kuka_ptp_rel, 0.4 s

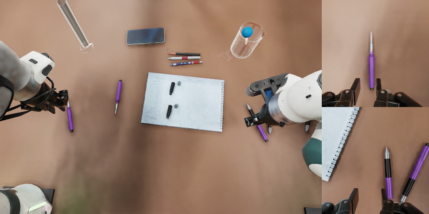R joints 25 3 19 -151 -14 156 36, 316 -219 79, 9 -2 -100, 33 -94 4, 39. L joints -8 -20 -10 -169 -5 149 -31, 311 441 106, 0 0 -100, 32 -95 0, 28. Camera 111 90 748, 33 2 -94, 6 -100 0

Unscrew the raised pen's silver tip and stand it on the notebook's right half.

R: PTP_REL {A1 -1.75, A2 -1.27, A3 -0.18, A4 -1.68, A5 6.35, A6 -1.01, A7 -9.50}
R: GRIP(38.5)
L: PTP_REL {A1 0.10, A2 -0.03, A3 -0.13, A4 0.09, A5 -0.08, A6 -0.17, A7 0.05}
